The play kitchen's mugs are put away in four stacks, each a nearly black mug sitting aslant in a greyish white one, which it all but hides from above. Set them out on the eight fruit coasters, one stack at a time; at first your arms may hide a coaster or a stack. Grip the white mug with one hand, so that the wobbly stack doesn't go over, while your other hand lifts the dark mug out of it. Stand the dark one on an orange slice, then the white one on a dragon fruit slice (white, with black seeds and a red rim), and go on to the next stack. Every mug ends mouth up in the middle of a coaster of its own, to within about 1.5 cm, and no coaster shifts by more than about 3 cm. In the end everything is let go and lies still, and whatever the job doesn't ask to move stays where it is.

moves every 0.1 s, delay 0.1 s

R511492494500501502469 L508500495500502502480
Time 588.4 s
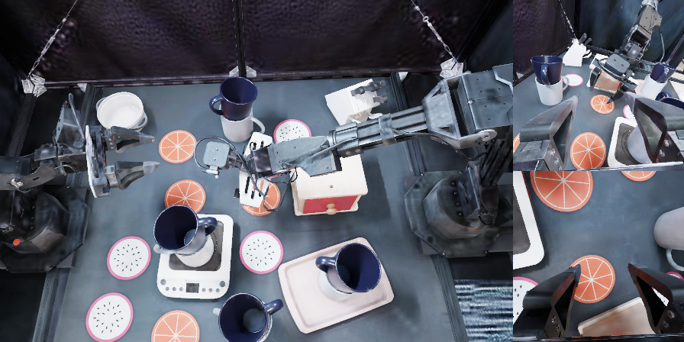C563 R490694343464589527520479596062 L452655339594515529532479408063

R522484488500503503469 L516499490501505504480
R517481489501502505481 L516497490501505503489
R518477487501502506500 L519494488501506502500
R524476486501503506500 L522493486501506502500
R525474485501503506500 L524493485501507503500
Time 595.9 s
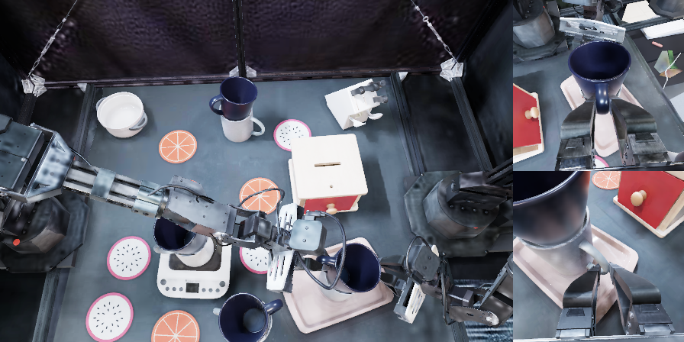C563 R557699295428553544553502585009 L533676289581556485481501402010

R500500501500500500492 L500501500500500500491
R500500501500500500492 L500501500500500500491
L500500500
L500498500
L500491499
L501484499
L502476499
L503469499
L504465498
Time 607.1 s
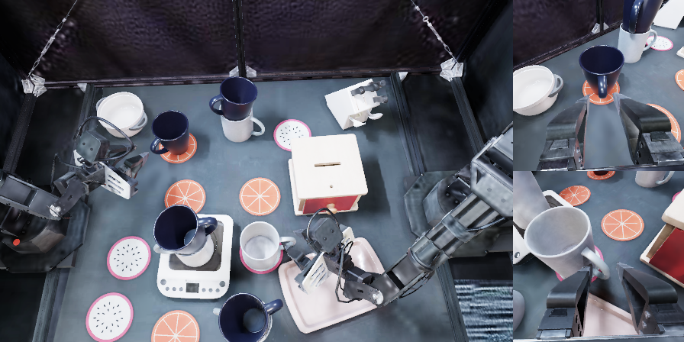C563 R516696309434550557568506573030 L435682356548540578585501447029

R510498490 L522491493496499500500
R516494484 L526493495495499501500
R519490482 L528494499495498501500
R520487481 L530496501495498501500
R521487481 L531497502496498501500
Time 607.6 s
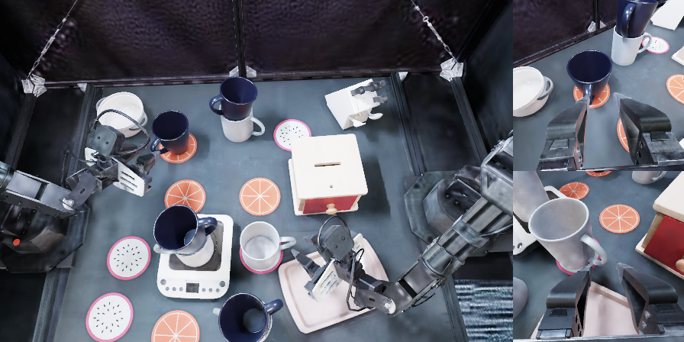C563 R522694304435550557568506573030 L443680356545546577587500450029

R515482492498501498508 L533498503496499500500
R509477503495502497508 L534498504496499500500
R501473518492503496505 L534498505495499500500
R497473528491505495500 L534498505496499500500
R496480524493504496500 L527497502497500500500
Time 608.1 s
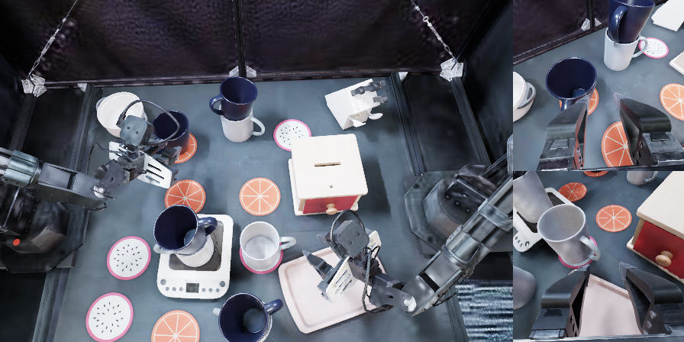C563 R526685306439557555570506571038 L455681359540552575588499453029

R494483525493504497500 L525497502497500499500
R492483527492503496500 L525498503
R490482531491504496500 L526498504498500499500
R489482533491504497500 L526498504498500500500
R487482532491504498500 L527497503497500499500
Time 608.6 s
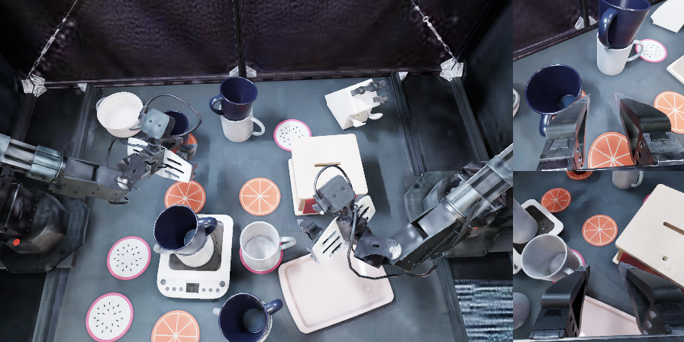C563 R523679320448567553575506566038 L463683361538555574589499455029

R485482534490504498500 L528497504497500498500
R488486522492503500500 L521496503
R488487523492503501500 L521496502499500498500
R486486525492502500500 L523496502499500499500
R484484535491503500500 L527497503
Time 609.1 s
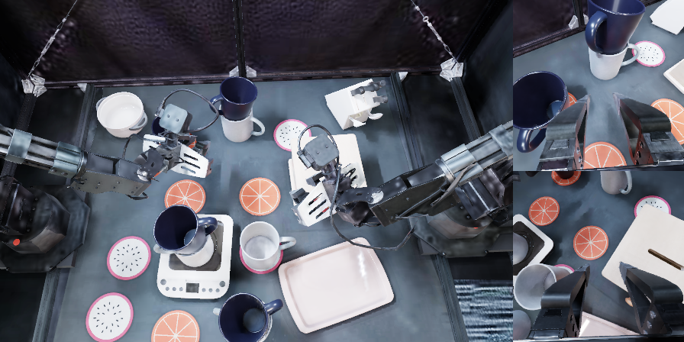C563 R520676331453574549578508562038 L469684363536557573590498457029

R487487526493503501500 L521496503
R486487525492503502500 L521495503499501498500
R484487527492502502500 L524496503498500498500
R483486536491503502500 L527496504
R486489526493503502500 L521495502
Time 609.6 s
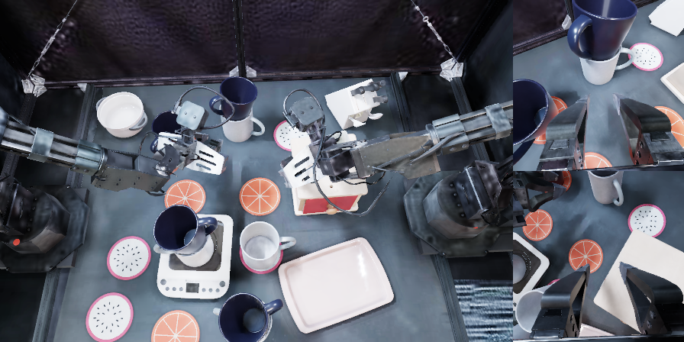C563 R516672347458581542581512557038 L477686365534559573591498459029

R486490526493502502500 L521495502
R484491528492501502500 L524496503500501498500
R483489538491503502500 L526497504
R486490529494503503500 L521495502
R486491528494502503500 L521496501500500498500
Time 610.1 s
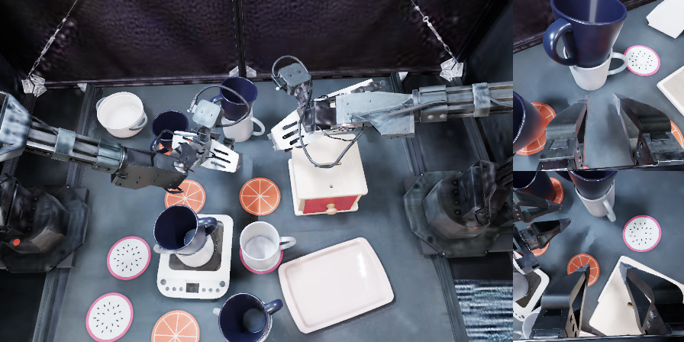C563 R513670358461585535583516553038 L482688367534560573591498460029

R484491530493501503500 L524496502
R483490540492502504500 L526498503501500498500
R487490530494503504500 L520496502
R486490529495502504500 L520496502503500498500
R484490530494501504500 L522497502504500498500
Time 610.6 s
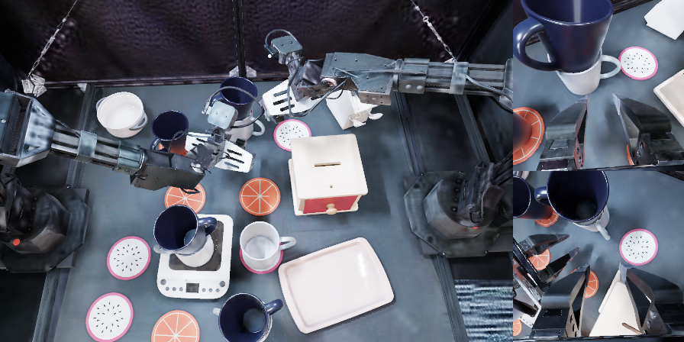C563 R509669371462588527584522549038 L489691368531559574592499461029

R485490536494502504500 L523497502504500497500
R488490531495502504500 L522495499503501497500
R488489525497501505500 L520494498503502497500
R488490521497500505500 L519493498503502497500
R489490519498500504500 L518492497502502496500
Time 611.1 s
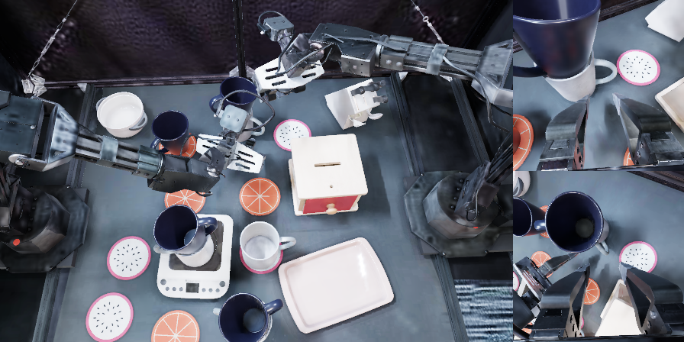C563 R506668383461590520585527546038 L493694370529557577593502463029

R490490517498500504500 L517491496502502496500
R491490514499501504500 L516491496502502496500
R491490513499501504500 L515491495502502497500
R491490512500500504500 L515490495502502497500
R492491512500500504500 L515490494502502497500
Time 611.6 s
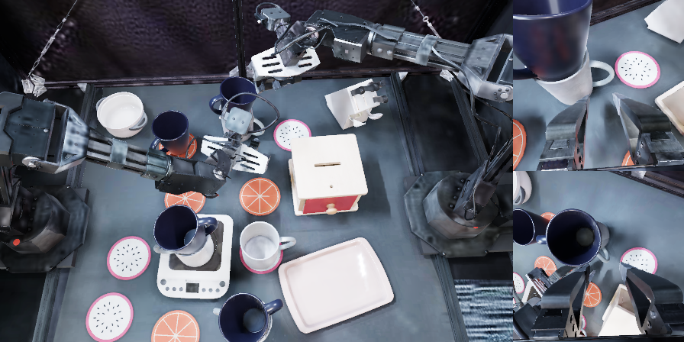C563 R504668387461590517585529544038 L495695371529555578593503464029

R492490512500500504500 L515490494502502496500
R492489510500500504500 L514489494501502496500
R494491508501500504500 L513489494501502497500
R494490505501500504500 L512488494501503497500
R494490504501500504500 L511488494500503496500
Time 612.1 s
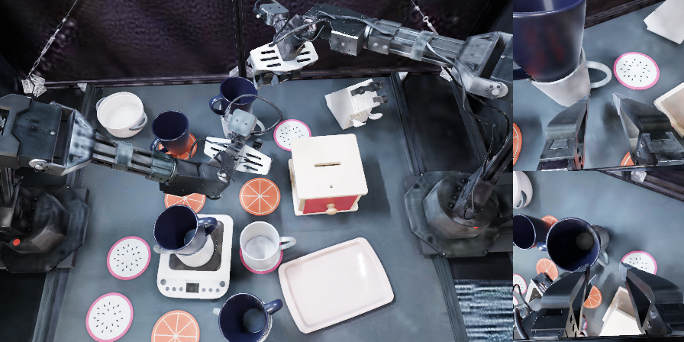C563 R503668390460590516585530543038 L496696371528554579593503465029

R494491504501500503500 L511488494500503497500
R494491504502500503500 L511487494500502497500
R496493504501500503500 L509489495500502497500
R496495502 L506490496
R498497502 L504493499
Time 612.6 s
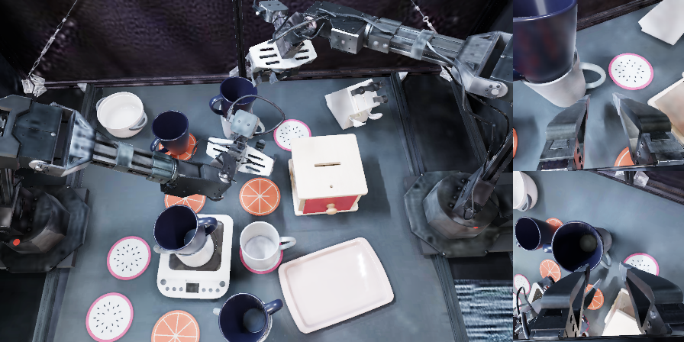C563 R502666390458589516584532544038 L498695370530554579593502463029

L503493500
L501495501
L500497501
hold
hold
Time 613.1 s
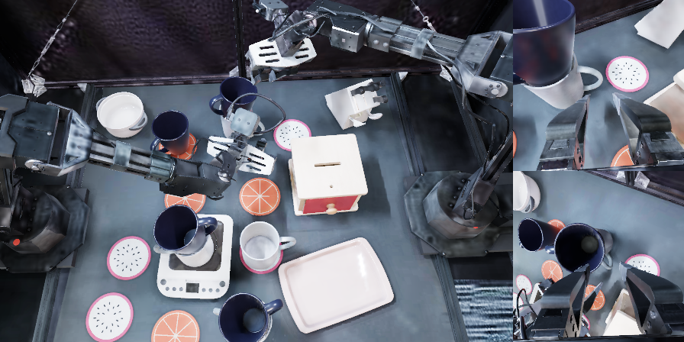C563 R502666391457589516584532544038 L499693370532553578593500462029

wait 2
R495511501500501500500 L504507509
R490520503500502500500 L508512518
R489523503 L509515522
R490521501 L505519523
R491518498 L504518519
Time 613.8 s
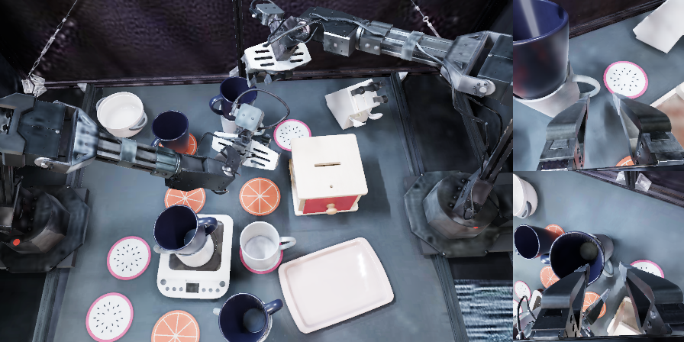C563 R499671393457589517585533542038 L502694374533553578592499461029

R492516498 L504517516
R492514497 L504514514
R494512498 L502513514
R495507496500500500491 L500510511501499501489
R497503496500500500491 L500509507501499501489
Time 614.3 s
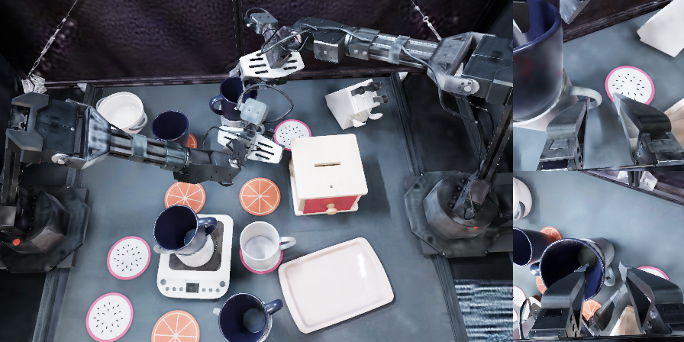C563 R496677394457589517585533542035 L504697380533552579592500461025

R497501495500500500494 L499508504500499501494
R498501495 L499508502
R498501495 L499507502
R499501496 L499507502
R499501496500500500470 L498506502500499501481
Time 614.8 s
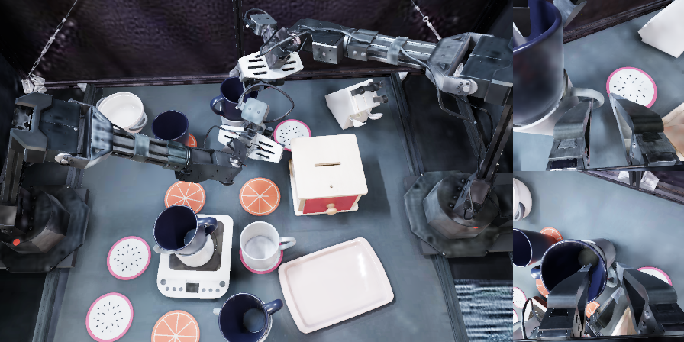C563 R496678394457589518585533542030 L504698380533552579592500461019

R500501497500500500470 L498504502500499501481
R501501498500500500484 L499503501500500500492
R499500497 L499502501500500500494
R499500497 L499502501500500500494
R499499497 L499502501500500500494
R500499497 L499502501
R500496497 L499502501
R500489498 L499502501
R501483498 L499502501
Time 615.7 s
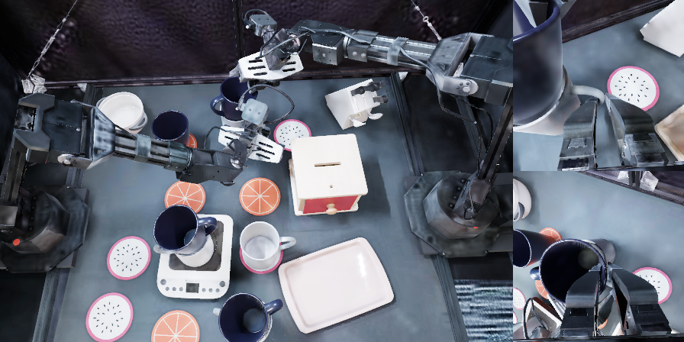C563 R496678394458589518585532541005 L504699380532552579592501462007

R501473499 L499501501
R500467499 L498502501
R500464501 L497502502
R499464502502499503496 L497502502
R499467503502500503496 L497502501
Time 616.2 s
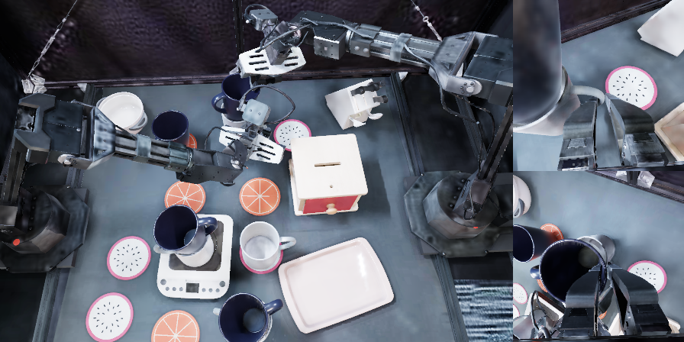C563 R498673393460590516586531541005 L505699380533552579592501461007

R499470504502500503496 L498502501
R499472505502500503496 L498502501
R499472505503500504496 L498501501
R499472506503501504496 L498501501
R499472506503501504496 L498501501
